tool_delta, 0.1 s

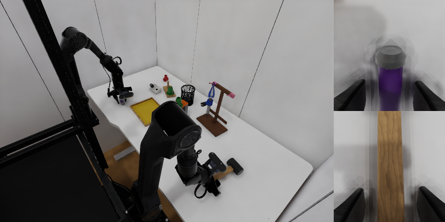R 190 681 350, 57 77 30, 46 0 -89, 47. L -279 683 863, -5 99 9, -88 0 -47, 40. Camera 696, 0 67 75, 100 0 0

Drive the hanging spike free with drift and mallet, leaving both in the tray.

R503499503500501501501 L500500500500500500501
